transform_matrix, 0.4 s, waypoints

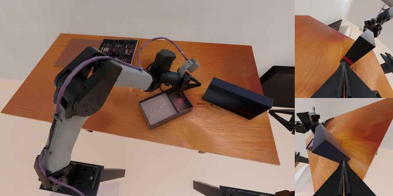R 295 -388 69, 56 72 -41, 53 -69 -50, 0. L 399 -128 65, 5 -95 -30, -90 -18 41, 0. Camera 58 2 543, 46 13 -88, 14 -99 -7
right matrix: 0.642 0.528 0.555 0.295 -0.061 -0.687 0.724 -0.388 0.764 -0.499 -0.409 0.069; gripper: 0.000
left matrix: 0.442 -0.896 0.053 0.399 -0.249 -0.180 -0.952 -0.128 0.862 0.407 -0.302 0.065; gripper: 0.000

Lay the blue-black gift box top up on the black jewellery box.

right matrix: 0.638 0.526 0.562 0.301 -0.091 -0.674 0.733 -0.365 0.765 -0.519 -0.382 0.081
left matrix: 0.444 -0.895 0.042 0.383 -0.259 -0.173 -0.950 -0.156 0.858 0.411 -0.308 0.056
